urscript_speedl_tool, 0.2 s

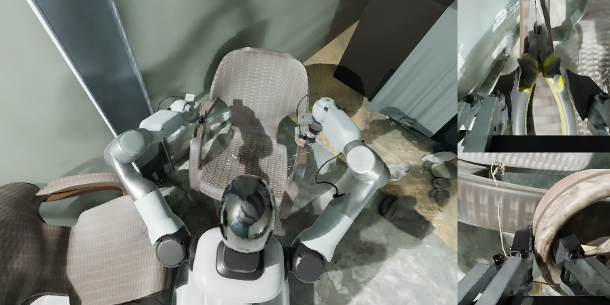R 414 1145 709, 0 100 4, 7 -4 100, 18. L -130 1153 849, 18 88 43, 96 -7 -27, 46. Camera 1393, 2 87 50, 100 -2 0

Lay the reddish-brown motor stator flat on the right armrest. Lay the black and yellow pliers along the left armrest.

speedl(in_tool([0.009, 0.000, -0.006, 0.00, 0.04, -0.02]), a=5) # right
rq_move(162) # right
speedl(in_tool([0.001, -0.001, 0.001, 0.00, 0.00, 0.00]), a=5) # left
rq_move(80) # left
